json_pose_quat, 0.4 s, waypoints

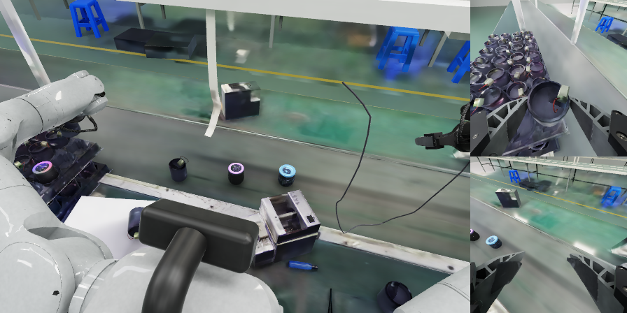R 642 -419 284, 66 39 -64, 51 -86 0, 78. L 474 684 221, 19 74 -64, 97 -25 0, 61. Camera -87 -88 774, 70 22 -68, 31 -95 0
{"right": {"position": [0.642, -0.419, 0.284], "rotation": [0.112, -0.873, -0.241, -0.408], "gripper": 0.078}, "left": {"position": [0.474, 0.684, 0.221], "rotation": [0.258, -0.718, -0.554, -0.333], "gripper": 0.061}}

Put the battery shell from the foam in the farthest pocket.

{"right": {"rotation": [0.112, -0.874, -0.240, -0.408], "gripper": 0.079}, "left": {"position": [0.471, 0.683, 0.179], "gripper": 0.021}}
